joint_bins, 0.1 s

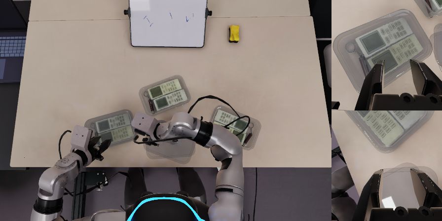R joints -76 -23 49 1 101 78 -27, 236 64 63, 7 52 -85, 90 -40 -17, 36. L joints 13 67 32 -30 -89 67 -1, 223 208 78, 54 -37 -76, -29 -92 24, 36. Camera 153 -13 846, 21 1 -98, -2 -100 -2

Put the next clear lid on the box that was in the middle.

140 115 124 112 133 125 123 108 122 130 119 124 130 127 128 106
